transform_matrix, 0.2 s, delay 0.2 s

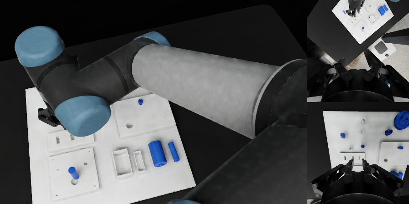R 529 82 75, 0 0 -100, -5 -100 0, 30. L 326 249 324, 1 1 -100, -69 -73 -2, 85. Camera 149 6 757, 48 -16 -86, -30 -95 1
right matrix: 0.999 -0.046 0.002 0.529 -0.046 -0.999 -0.001 0.082 0.002 0.001 -1.000 0.075; gripper: 0.030
left matrix: 0.727 -0.687 0.007 0.326 -0.687 -0.727 0.014 0.249 -0.004 -0.015 -1.000 0.324; gripper: 0.085

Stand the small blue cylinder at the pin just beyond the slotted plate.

right matrix: 0.999 -0.046 -0.002 0.580 -0.046 -0.999 -0.003 0.057 -0.001 0.003 -1.000 0.054
